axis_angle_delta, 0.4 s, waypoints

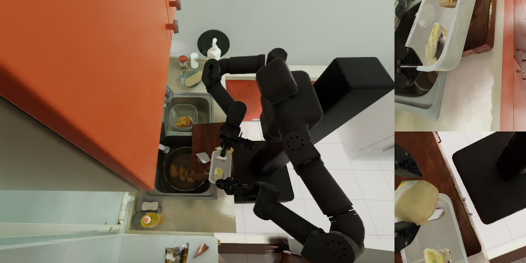R 216 86 123, -3 -5 -100, 39 92 -6, 66. L 255 263 79, 50 -32 -80, 8 94 -32, 2. Camera 370 481 1120, 1 -46 -89, -100 -1 0

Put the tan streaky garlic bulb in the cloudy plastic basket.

right position: 0.8 5.8 -1.1; rotation: -0.67 -0.11 0.74 2.0; gripper: 2.5
left position: 0.0 0.0 0.0; gripper: 0.0
